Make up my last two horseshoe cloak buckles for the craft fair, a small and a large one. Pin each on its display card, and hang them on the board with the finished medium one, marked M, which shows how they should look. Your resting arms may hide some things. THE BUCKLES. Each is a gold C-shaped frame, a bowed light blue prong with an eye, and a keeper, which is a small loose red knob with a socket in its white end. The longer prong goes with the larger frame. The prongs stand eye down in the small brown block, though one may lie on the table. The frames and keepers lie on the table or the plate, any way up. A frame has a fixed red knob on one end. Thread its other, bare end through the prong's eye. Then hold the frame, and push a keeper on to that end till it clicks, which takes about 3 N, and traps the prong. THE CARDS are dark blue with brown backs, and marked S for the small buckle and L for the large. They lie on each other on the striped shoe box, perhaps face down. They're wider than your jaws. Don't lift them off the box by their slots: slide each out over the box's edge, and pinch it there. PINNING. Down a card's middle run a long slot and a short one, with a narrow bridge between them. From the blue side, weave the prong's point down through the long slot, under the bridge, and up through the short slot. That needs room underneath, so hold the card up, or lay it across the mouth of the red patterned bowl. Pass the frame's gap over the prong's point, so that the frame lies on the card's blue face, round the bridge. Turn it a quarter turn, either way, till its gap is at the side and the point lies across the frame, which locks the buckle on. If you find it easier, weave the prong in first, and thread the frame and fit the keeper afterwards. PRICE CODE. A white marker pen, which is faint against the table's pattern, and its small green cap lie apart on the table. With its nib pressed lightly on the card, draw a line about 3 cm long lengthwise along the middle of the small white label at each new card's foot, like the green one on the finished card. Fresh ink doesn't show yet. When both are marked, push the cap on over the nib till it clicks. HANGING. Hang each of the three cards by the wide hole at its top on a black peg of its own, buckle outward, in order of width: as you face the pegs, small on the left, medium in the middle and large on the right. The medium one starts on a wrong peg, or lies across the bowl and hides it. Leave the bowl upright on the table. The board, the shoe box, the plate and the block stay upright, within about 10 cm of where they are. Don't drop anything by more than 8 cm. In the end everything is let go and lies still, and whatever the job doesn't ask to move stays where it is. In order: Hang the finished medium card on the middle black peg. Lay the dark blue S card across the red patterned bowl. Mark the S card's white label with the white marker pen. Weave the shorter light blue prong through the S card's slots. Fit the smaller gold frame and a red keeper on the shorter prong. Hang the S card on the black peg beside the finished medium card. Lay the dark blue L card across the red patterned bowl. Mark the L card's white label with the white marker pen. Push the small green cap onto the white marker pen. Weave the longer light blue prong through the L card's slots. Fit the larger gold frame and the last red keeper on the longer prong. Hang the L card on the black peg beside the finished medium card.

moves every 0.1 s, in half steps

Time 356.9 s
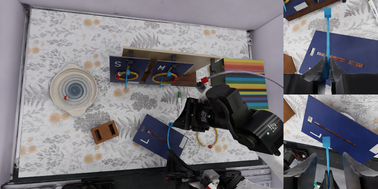C577 R557633237464593509592537487037 L552635214502529596592537487004

R493486492
R496492495
hold
hold
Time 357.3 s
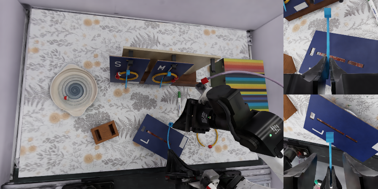C577 R557632236463593508592537488037 L552635214502529596592537487004

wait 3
R498508503498500499500
R495516504497498500500
R490524503494498501500
R489532504493496500500
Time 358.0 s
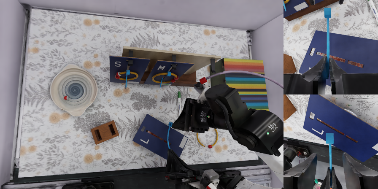C577 R556633236463593506592537487037 L552635214502529596592537487004

R489532504493496500495
R488530506494496501495
R488524506496496502495
R488520506498496503493
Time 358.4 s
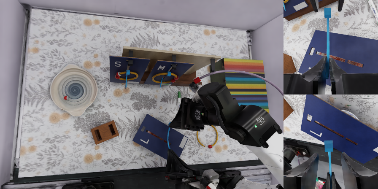C577 R555637236464593502592536486032 L552635214502529596592537487004

R489520504498496503493
R489522504499496502495
R492518504
R495514504
